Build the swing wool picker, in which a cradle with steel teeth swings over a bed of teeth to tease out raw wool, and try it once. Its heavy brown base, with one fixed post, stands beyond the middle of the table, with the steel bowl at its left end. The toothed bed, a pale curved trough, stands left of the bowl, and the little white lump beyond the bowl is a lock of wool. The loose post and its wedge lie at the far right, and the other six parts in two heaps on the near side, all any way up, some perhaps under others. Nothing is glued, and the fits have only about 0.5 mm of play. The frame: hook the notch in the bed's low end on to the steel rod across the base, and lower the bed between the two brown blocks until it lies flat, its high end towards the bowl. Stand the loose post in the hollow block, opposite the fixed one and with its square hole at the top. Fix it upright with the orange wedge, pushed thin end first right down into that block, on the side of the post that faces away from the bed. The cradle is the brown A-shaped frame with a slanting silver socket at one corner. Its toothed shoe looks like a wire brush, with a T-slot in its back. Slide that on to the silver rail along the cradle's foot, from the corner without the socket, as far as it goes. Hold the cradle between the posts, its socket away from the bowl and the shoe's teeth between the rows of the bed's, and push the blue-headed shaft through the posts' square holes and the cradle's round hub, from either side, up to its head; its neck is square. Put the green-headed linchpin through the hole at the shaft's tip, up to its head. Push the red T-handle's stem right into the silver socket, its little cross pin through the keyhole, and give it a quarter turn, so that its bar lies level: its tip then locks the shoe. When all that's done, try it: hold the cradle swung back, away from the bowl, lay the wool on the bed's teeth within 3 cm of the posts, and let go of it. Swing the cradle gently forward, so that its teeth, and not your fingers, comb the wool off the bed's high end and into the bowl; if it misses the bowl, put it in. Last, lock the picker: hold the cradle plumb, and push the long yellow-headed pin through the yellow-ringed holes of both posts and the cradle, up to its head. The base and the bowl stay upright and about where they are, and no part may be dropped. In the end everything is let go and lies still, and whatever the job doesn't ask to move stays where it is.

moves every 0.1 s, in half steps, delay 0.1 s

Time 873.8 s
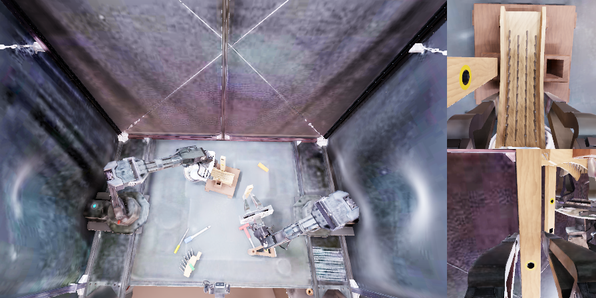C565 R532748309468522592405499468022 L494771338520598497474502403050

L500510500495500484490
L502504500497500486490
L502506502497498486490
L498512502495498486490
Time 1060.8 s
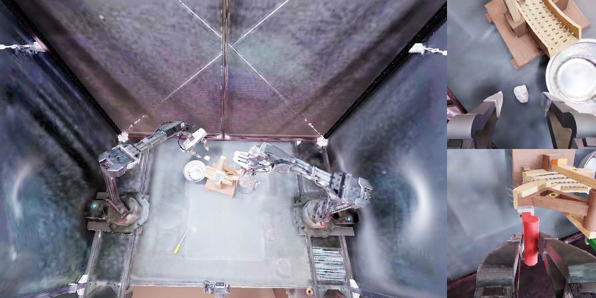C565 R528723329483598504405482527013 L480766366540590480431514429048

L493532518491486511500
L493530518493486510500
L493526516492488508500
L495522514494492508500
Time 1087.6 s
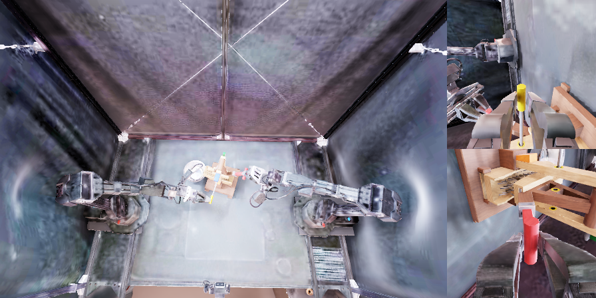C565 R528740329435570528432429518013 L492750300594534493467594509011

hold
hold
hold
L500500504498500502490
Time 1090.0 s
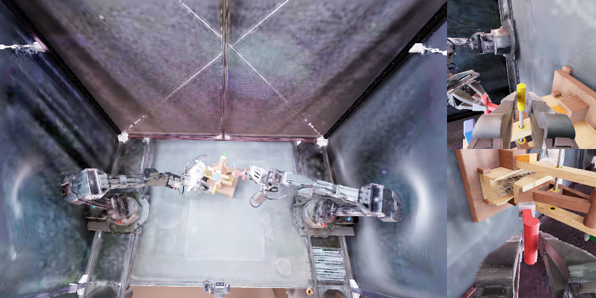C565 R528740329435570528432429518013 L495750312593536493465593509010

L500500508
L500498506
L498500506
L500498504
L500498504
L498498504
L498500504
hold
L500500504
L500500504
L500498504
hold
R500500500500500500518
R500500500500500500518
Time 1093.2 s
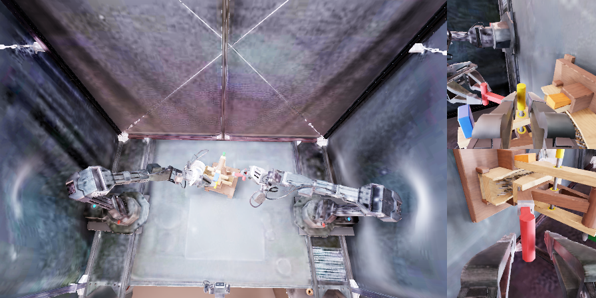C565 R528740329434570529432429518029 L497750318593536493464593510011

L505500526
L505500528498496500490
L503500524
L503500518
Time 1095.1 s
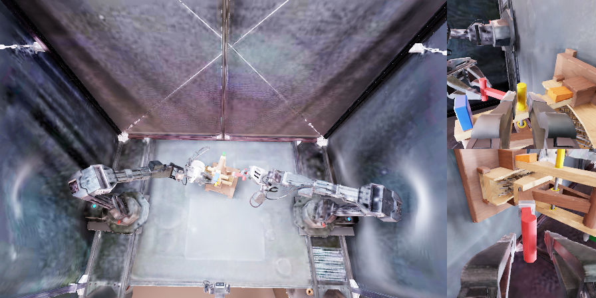C565 R528740329434570528432429518029 L497749323593536495464593509020

L503502486
L503502482
L503502480
R508492496 L487496487
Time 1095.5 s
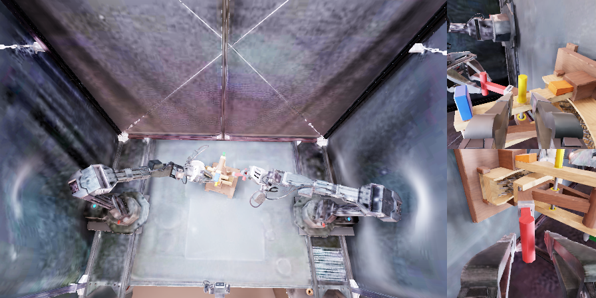C565 R528740329434570528432429518029 L498749323593536495464593508021

R516484491 L472492495
R531470484 L452480493
R543458480 L437472489
R549450477 L439466473
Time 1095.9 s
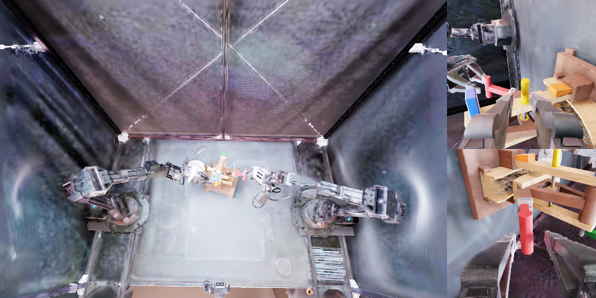C565 R533734327434569529432429518029 L491745320593536494465593509021

R551446479 L446464455
R539462484 L456472454
R523474489 L468480456
R512480495 L476490467
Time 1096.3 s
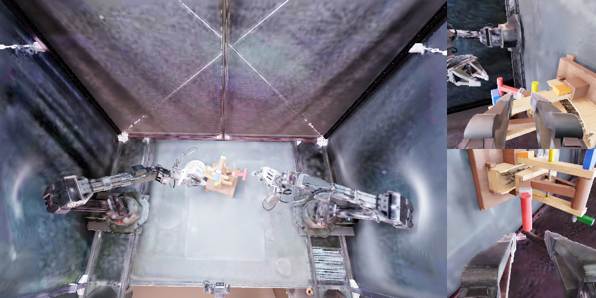C565 R540729324435570529432429518029 L484738314594535495466593509021

R506484498 L481496475
R504484498 L483498479
R502488500 L489504485
R498488500 L489506487
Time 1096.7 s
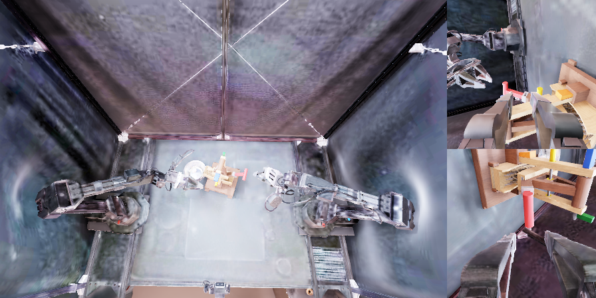C565 R541728323435570529432429518029 L482735311594535495466594510021

R496490500 L489504487
R496490500 L487502487
R496490502 L489502485498502504500
R496488502 L489504487
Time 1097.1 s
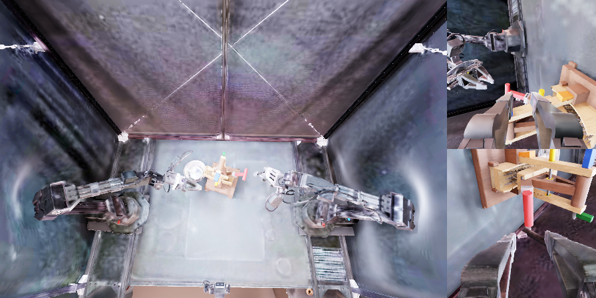C565 R541728323435570529432429518029 L481734309594535494466594509021

R496492500 L491510490
L496510496
L496514498
L496514498
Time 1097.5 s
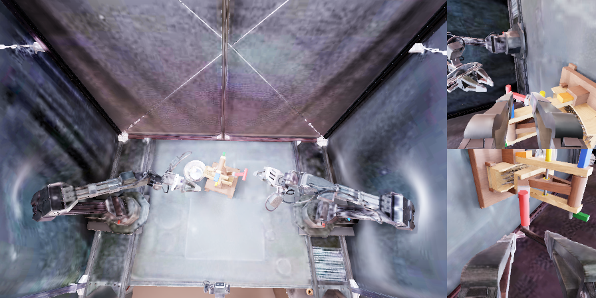C565 R540727323434570529432429518029 L480733308593535494466593510021

L496512498
L498512498
L498510500
L500508498
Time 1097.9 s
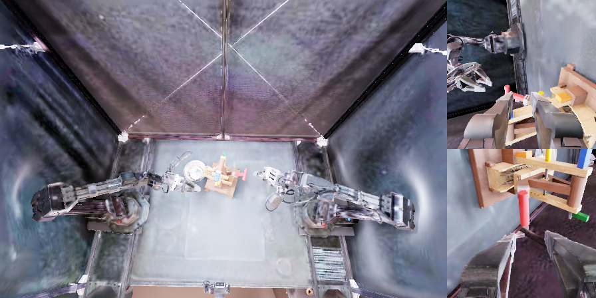C565 R540727323434570529432429518029 L480734308593536494465593509021

L498508500
L500504500
hold
hold
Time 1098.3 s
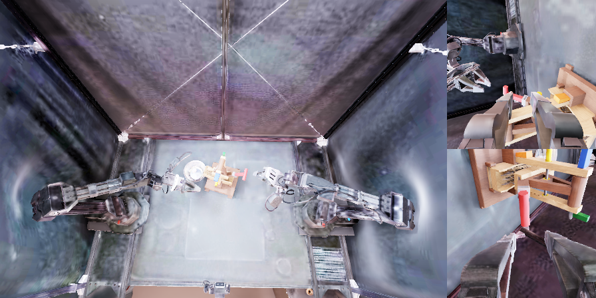C565 R540727323434570529432429518029 L480735308593536494464593509021

hold
hold
hold
hold
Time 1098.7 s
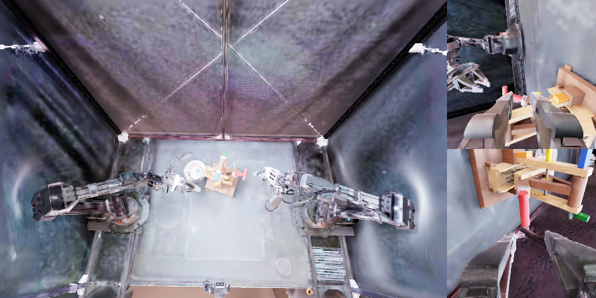C565 R540727323434570529432429518029 L480735308593537494464593509021

hold
hold
hold
hold
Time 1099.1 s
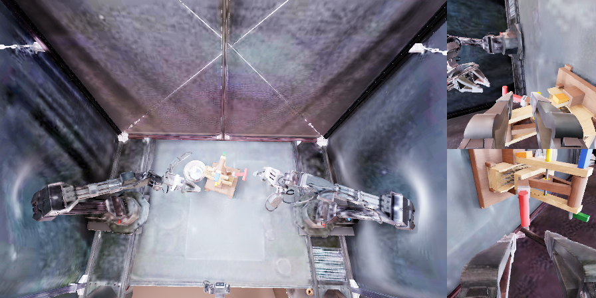C565 R540727323434570529432429518029 L480735308593537494464593509021

hold
hold
hold
hold
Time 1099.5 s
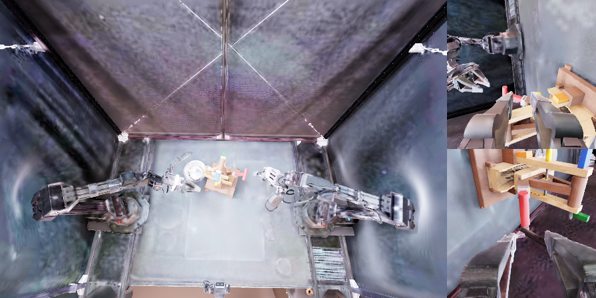C565 R540727323434570529432429518029 L480735308593537494464593509021

done
